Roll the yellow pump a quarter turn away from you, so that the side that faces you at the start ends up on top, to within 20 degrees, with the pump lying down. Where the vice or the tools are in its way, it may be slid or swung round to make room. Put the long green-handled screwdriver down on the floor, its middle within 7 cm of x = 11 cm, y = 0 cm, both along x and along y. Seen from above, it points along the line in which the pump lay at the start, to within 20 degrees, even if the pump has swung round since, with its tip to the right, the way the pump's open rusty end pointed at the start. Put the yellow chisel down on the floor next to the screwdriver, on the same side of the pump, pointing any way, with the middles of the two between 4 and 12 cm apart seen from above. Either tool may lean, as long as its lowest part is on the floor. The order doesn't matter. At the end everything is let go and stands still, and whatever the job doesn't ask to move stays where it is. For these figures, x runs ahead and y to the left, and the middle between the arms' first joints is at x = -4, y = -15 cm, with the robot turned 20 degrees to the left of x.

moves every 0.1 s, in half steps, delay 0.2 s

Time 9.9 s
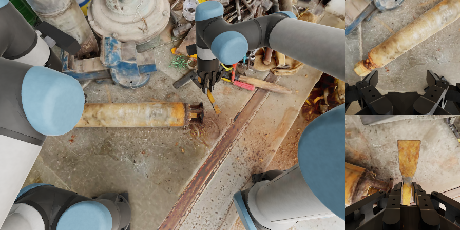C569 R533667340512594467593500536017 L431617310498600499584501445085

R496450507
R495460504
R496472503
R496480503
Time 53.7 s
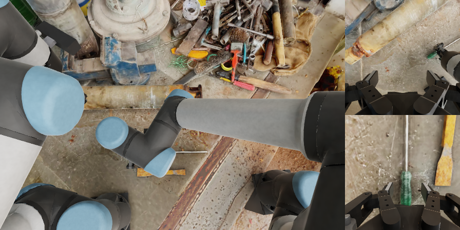C569 R465683283503600500500500400050 L431617310498600499584501445085

R496446503
R496446503
R496446503
R496446503
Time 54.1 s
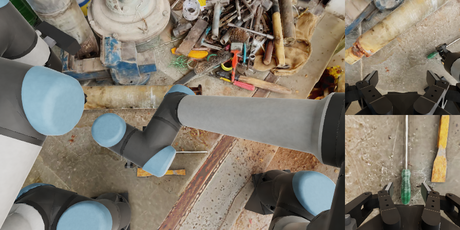C569 R465677283503600500500500400050 L431617310498600499584501445085

R496446503
R497446501
R497444501
R497446501
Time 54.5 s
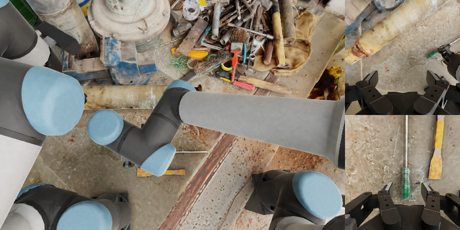C569 R465671283503600500500500400050 L431617310498600499584501445085

R498458503
R498470503
R498480503
R498488503
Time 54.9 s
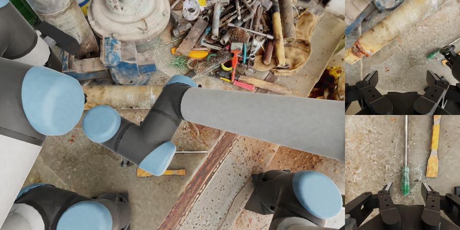C569 R465666283503600500500500400050 L431617310498600499584501445085

R496492503
R496494503
R498496503
hold
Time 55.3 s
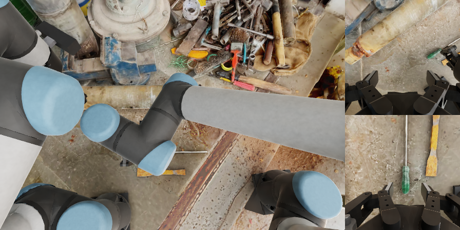C569 R465665283503600500500500400050 L431617310498600499584501445085

hold
hold
hold
hold
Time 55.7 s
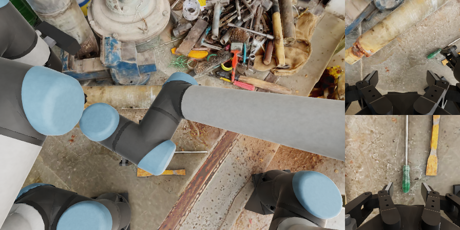C569 R464664283503600500500500400050 L431617310498600499584501445085

hold
hold
hold
hold
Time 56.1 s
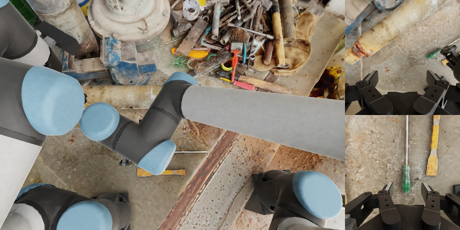C569 R464664283503600500500500400050 L431617310498600499584501445085

hold
hold
hold
hold
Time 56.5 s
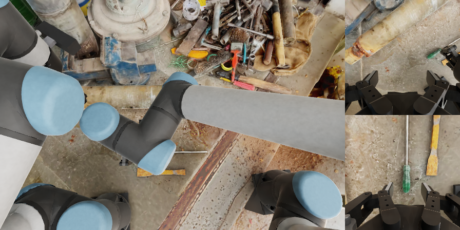C569 R464664283503600500500500400050 L431617310498600499584501445085

hold
hold
hold
hold
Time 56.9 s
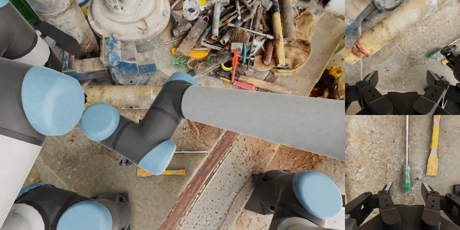C569 R464664283503600500500500400050 L431617310498600499584501445085

done
